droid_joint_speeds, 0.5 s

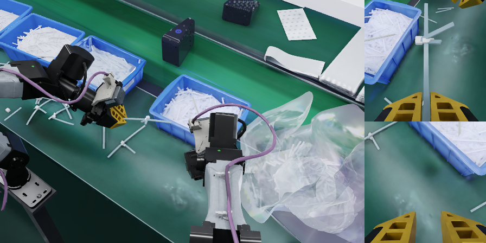R joints 32 78 53 -29 -16 -16, 271 -89 131, 33 52 -79, 81 -59 -5, 21. L joints -20 59 38 -24 32 30, 239 129 158, 39 -70 -60, -89 -46 -4, 4. Camera -191 -387 932, 51 39 -77, 60 -80 0

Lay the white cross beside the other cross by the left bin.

[0.16, 0.14, 0.10, -0.02, 0.80, 0.88, 0.77, -0.19, -0.13, -0.32, 0.50, -0.90, -0.93, 1.00]
